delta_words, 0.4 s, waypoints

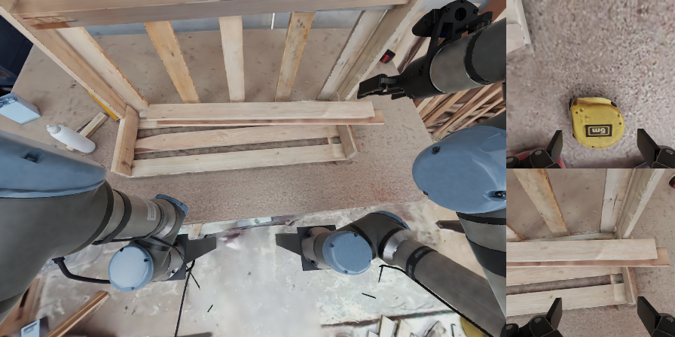R 322 350 329, -2 88 48, 100 2 1, 88. L -628 715 141, -21 98 -1, 3 0 -100, 87. Camera 761, 3 94 34, 100 -3 0

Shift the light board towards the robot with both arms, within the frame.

R left 22 down 57 away 27 tipnear 5 cw 21 tipleft 4 L right 60 up 110 away 25 tipright 1 open 1
